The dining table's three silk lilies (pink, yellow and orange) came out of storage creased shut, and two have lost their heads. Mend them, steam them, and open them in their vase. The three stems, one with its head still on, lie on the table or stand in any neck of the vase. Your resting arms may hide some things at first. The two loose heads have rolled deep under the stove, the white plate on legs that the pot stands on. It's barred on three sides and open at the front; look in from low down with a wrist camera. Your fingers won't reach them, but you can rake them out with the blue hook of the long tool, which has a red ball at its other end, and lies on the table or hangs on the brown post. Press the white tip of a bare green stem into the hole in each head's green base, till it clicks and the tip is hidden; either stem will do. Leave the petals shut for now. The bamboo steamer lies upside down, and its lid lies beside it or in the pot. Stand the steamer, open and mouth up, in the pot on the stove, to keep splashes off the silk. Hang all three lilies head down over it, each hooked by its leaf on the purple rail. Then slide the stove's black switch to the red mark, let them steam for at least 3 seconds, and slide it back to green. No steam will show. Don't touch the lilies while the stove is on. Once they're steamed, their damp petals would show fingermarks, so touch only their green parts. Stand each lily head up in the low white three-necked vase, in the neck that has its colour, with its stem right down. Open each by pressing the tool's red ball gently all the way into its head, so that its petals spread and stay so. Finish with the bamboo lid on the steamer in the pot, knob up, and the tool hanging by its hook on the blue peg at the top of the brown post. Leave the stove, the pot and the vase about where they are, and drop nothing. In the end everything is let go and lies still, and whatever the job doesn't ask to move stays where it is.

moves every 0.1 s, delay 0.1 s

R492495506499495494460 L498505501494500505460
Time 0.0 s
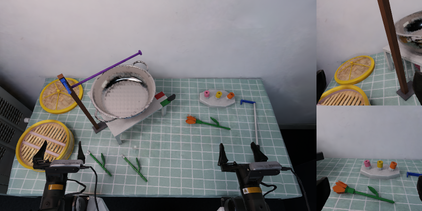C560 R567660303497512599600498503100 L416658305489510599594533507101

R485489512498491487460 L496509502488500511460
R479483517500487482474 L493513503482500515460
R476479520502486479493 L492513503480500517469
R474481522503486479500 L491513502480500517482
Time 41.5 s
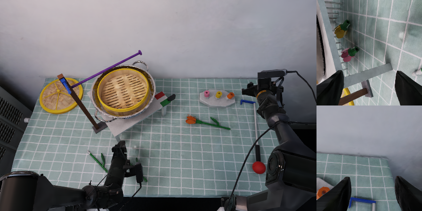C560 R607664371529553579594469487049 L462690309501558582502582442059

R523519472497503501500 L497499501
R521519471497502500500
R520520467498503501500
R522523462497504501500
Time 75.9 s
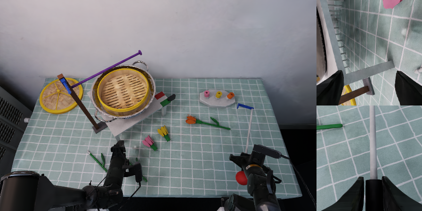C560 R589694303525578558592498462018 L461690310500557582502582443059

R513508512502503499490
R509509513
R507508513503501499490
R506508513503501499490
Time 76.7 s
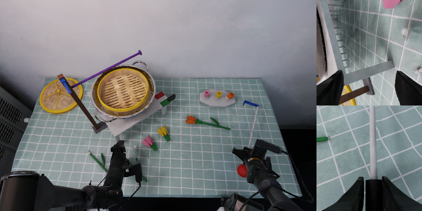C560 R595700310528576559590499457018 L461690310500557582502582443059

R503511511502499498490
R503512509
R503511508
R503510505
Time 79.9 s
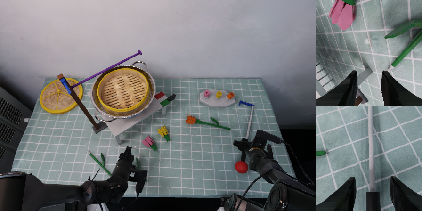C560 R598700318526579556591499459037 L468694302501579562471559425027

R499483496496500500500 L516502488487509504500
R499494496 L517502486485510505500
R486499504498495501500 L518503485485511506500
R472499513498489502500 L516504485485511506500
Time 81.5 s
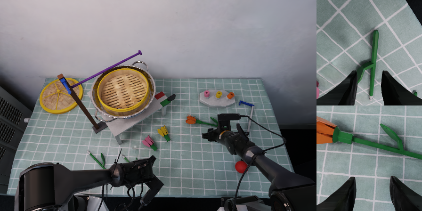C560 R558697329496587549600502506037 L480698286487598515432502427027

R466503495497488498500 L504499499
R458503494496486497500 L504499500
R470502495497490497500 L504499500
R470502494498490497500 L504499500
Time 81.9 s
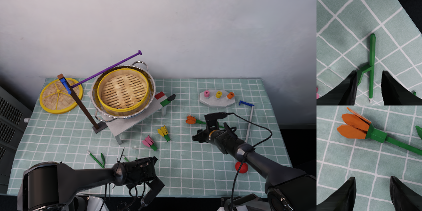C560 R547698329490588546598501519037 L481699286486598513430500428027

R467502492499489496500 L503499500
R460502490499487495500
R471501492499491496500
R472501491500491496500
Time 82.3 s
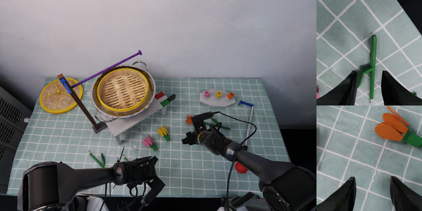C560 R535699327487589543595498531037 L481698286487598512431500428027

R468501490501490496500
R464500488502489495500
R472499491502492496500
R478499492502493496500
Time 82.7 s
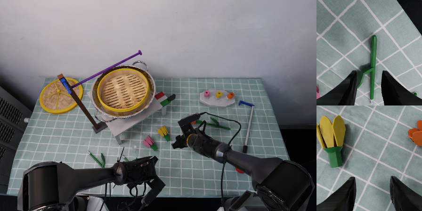C560 R524699324485589543591495542037 L482698286487598512431500428027

R481499493502494497500
R483498493503495497500
R485498494503496498500
R488498495502496498500
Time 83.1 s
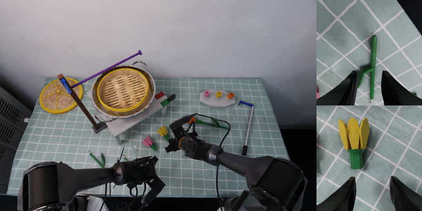C560 R517699322484588544587492548037 L482698286487598512431500428027

R491498497502497497500
R492498497502497497500
R493498497502497497500
R494498497502498498500
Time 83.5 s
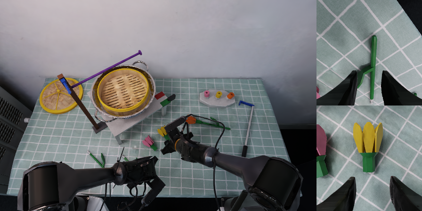C560 R513699321482588545585491551037 L482698286487598512431500428027

R494498497502498498500
R496498498
R499498500
R501498500
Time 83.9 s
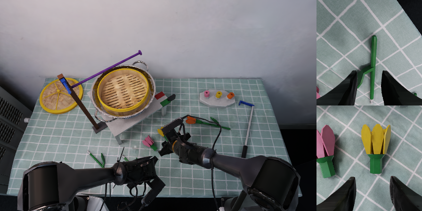C560 R510699320481587545584490553037 L482698286487598512431500428027

R502499500
R502499500
R502499500
R502499500
hold
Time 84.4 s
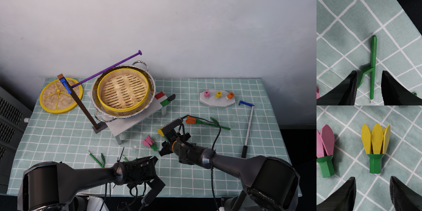C560 R511699320482587546584489553037 L482698286487598512431500428027

hold
hold
hold
R498511507499502501500 L497510501
R497522513499504502500 L494518501
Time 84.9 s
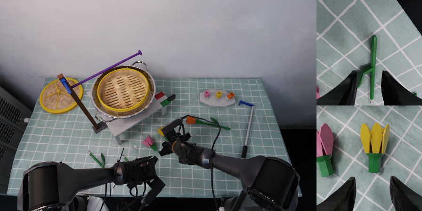C560 R511699320483587546584488553037 L481698286487598512431500428027

R497522512498503502500 L494518500
R496521512499502502500 L493518501
R495518511 L494517501
R495517510 L493516501
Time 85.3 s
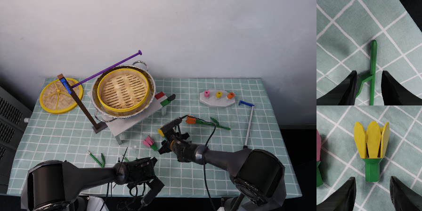C560 R511706324485588546586488550037 L481704286488599511431500428027

R496515509 L493514502
R497510505 L494509502
R498505503 L495509502
R499502501 L495510501
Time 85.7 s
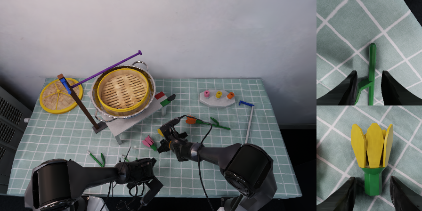C560 R510710326485587546586488550037 L480707286488599511431500428027

L494511501
R500502500 L494511502
R500502500 L494511502
L494510502
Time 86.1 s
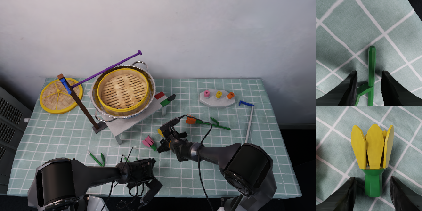C560 R509710326484587546586489550037 L480710286488599511431500428027

L495507501
L495504500
L494504500
L494504500
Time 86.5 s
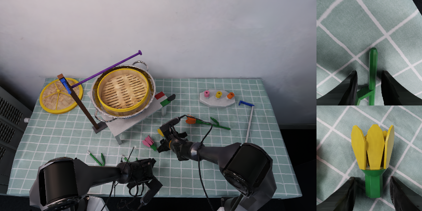C560 R509710326484588546586490550037 L480711287488599511431500428027

L494504500
L494504500
L494504500
L494504500
L494504500
L494504500
L494504500
L494504500
L494504500
R500500500500500500462 L494504500500501502473
R500501500499500500462 L495503500500500502473
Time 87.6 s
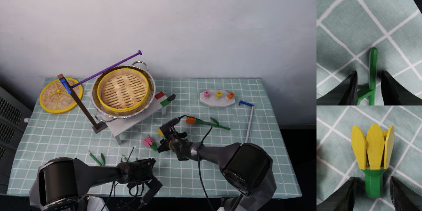C560 R509710326484588546586490550029 L480711287489599512431501428020

R500500500499500500478 L493503497499500503487
R500500500500500500482 L491503496499500504493
R500500500500500500482 L492503497499500504493
R500500500500500500482 L493502497499499503493
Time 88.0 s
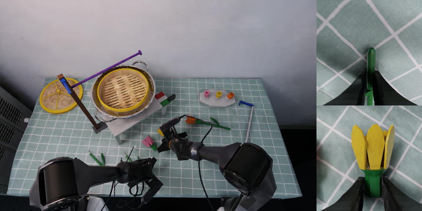C560 R509710327484588545586490550018 L481711288491599513430503428008

R502481498500502501490 L496478497500499501493
R504461496501503501490 L498454496500499499493
R503455496499508506490 L500441498503499491493
R502457497496513509490 L512434502507499479493
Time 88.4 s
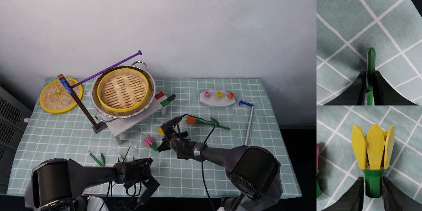C560 R510705326483588545587492548018 L476706287485598512432498427008

R499465499494516512490 L515438505509498472493
R499469501494518513490 L511443504510498471493
R498471501493518514490 L507447503510498471493
R497470501493517515490 L507447504510497470493
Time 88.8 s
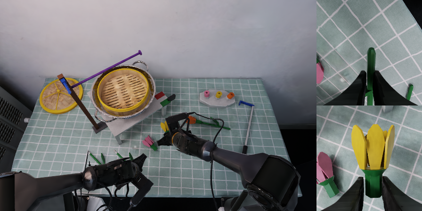C560 R510694325481588543595506531018 L475689286505598519435518426008

R495469500493516516490 L507448505510497469493
R493468499493515517490 L506448504510496469493
R491467498492514517490 L507449504510496468493
R490467497492514518490 L507449505510496468493
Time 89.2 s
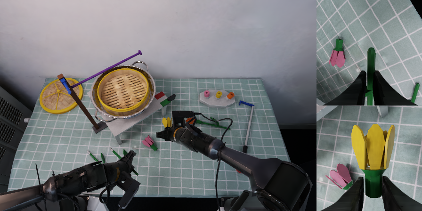C560 R508686325473588540596525511018 L473677287529591528445540427008

R488467496491513518490 L509449506510495468493
R487467495490512518490 L510448507510495468493
R485467495490510519490 L510447508510495468493
R484467495490509519490 L510445509510494468493
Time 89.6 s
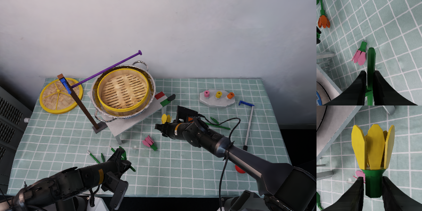C560 R505677324462585536590543492018 L472667288550578537462558428008

R482466495489508520490 L511443510510494468493
R481465495489508520490 L512441510510494467493
R479464495489507520490 L511438511511495467493
R478463495489506520490 L511436511510495467493
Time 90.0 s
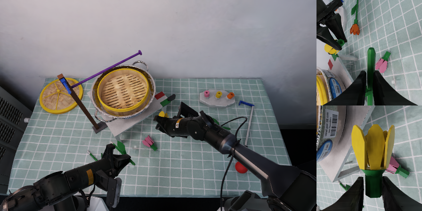C560 R499669323448580530577559475018 L474656291565560546484570431008

R478462497489505521490 L510433511510495467493
R478462498488505521490 L509431511510495467493
R477461499488504521490 L507429510511496467493
R476462500488503521490 L505428509510496466493
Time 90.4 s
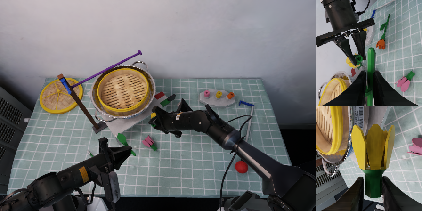C560 R492658323433570526559571460018 L477644295575538554509575435008

R476464502488502521490 L502426508511497466493
R477464503488502521490 L499425506511498466493
R478461505489502522490 L496424505511498466493
R479459506489501522490 L493424503511499466493
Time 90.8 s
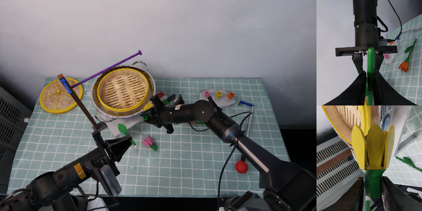C560 R485648325420556521539576447018 L479629298580512559532574441008

R481456508490501523490 L491425503511500466493
R483455509491501523490 L490425502512502466493
R486453510492500523490 L496433507511504467493
R488451511492500524490 L502440511510506469493
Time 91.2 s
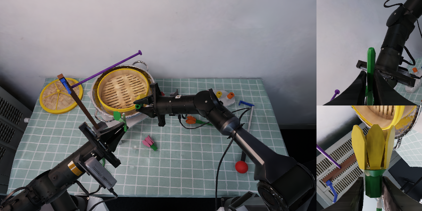C560 R479636330409537520517576437018 L477612302577483562557563447008

R492464506495499517490 L502454505508505477493
R495478501498499510490 L499463497508504485493
R497488497501498504490 L496468492507502490493
R498492496502498502490 L495471492506502492493
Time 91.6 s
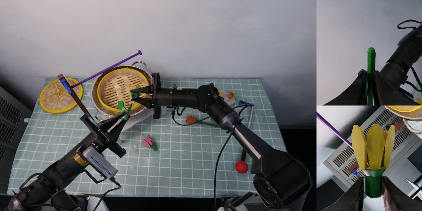C560 R477627333405523521503573432018 L479606306575469559565554446008

R498493496502498502490 L495472493506501493493
R498493496501498502490 L495472493506501493493
R498494496 L496476492506501494493
R499495497 L497484494504501496493
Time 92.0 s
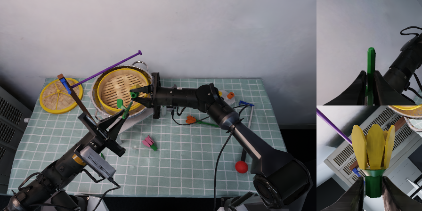C560 R477626333405522520503574433018 L479603305574465558566553447008

R499497498 L498492497502500498493
R499498498 L499496499
hold
hold
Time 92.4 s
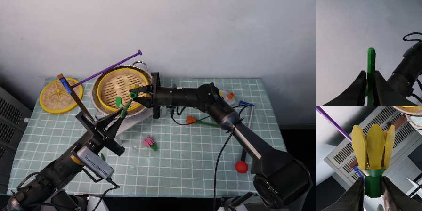C560 R477625333404521520503574433018 L478600305573462557567552448008

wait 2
R500500497499500499490
R499499494498501498490
R499499492498502498490
R499499492498503498490
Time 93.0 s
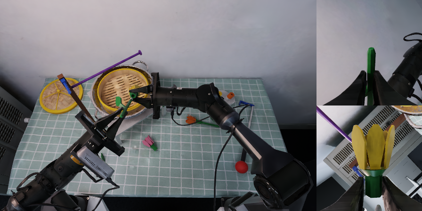C560 R477625331404522519503573432018 L478600305573462557568552448008

R500500496499503498490
R501504501499503498490
R502505503
R502505503
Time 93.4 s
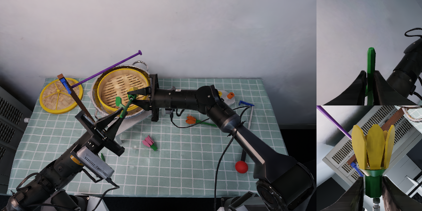C560 R476624329404523519503572431018 L478600305573462557567552448008

R502505502
R502505502
R502504502
R501502501
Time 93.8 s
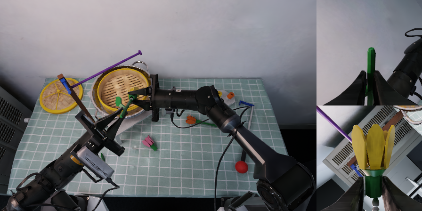C560 R476625330405524520503572431018 L478600305573462557567552448008

hold
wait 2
R500499498
R500499497
R500498497501499501490
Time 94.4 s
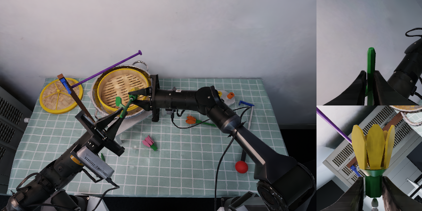C560 R476625329405524521503572431018 L478600305573462557567552448008

R500498497
R500497497
R500496496
R500496496
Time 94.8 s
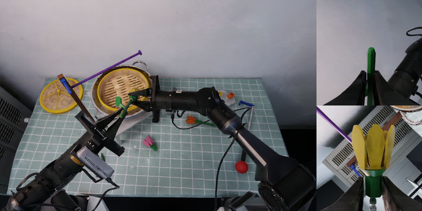C560 R477625329405524521503572431018 L478600305573462557567552448008

R499498498
R499497497
R499496497501499501490
R499495496
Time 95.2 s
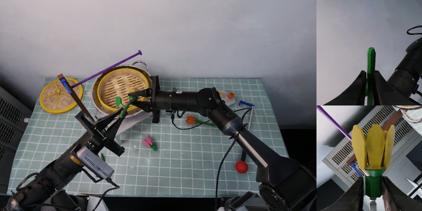C560 R477624328405523520503573431018 L478600305573462557567552448008

R499495495
R499496495
R500497496
hold
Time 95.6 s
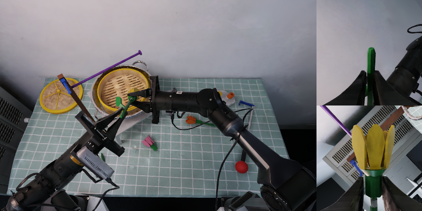C560 R476622327405523520503573432018 L478600305573462557567552448008

hold
hold
R500497496
R500494493
R500491490499500500490
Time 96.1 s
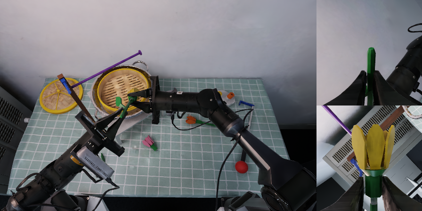C560 R477622326405523520503573432018 L478600305573462557567552448008

R500489489
R500487487499500500490
R499485485499499500490 L500502501
R499487486 L500503502
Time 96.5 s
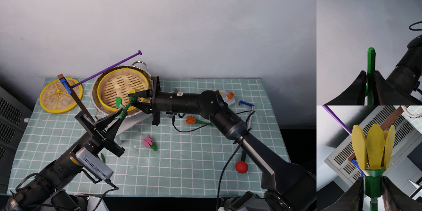C560 R477621325406524523501572430018 L478599304573461556567552447008

R498488488 L500504503
R498490490501497501490 L500503502
R498493493 L500503502
R498493493501497501490 L500503502
